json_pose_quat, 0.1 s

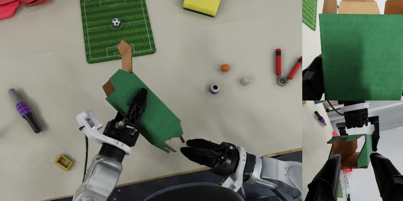R 191 -67 120, 47 87 13, 11 -20 97, 38. L 304 23 152, 85 -52 -3, -19 -36 91, 64. Camera 103 28 672, 34 -7 -94, -20 -98 0
{"right": {"position": [0.191, -0.067, 0.120], "rotation": [0.111, 0.221, 0.621, 0.743], "gripper": 0.038}, "left": {"position": [0.304, 0.023, 0.152], "rotation": [0.524, 0.685, 0.215, 0.459], "gripper": 0.064}}

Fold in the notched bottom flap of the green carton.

{"left": {"position": [0.306, 0.037, 0.147], "rotation": [0.511, 0.670, 0.297, 0.449], "gripper": 0.023}}
